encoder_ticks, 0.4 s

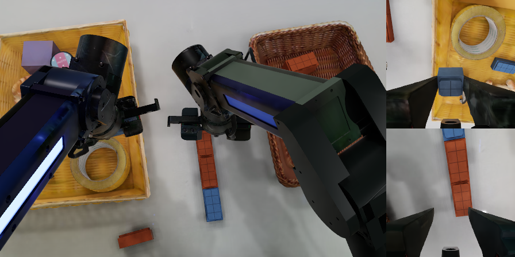R joints 18 142 89 -41 -1 36, 376 -107 64, -8 1 -100, 27 96 -2, 47. L joints -28 129 90 -42 -4 -26, 409 68 167, 15 0 -99, -2 100 0, 31. Camera 210 -22 802, 25 -6 -97, -24 -97 0
2251,3659,3060,1587,2033,2452,47,1725,3516,3072,1574,2003,1747,31

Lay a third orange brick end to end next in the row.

2199,3590,2989,1595,2034,2564,47,1648,3460,3011,1553,1964,1502,0
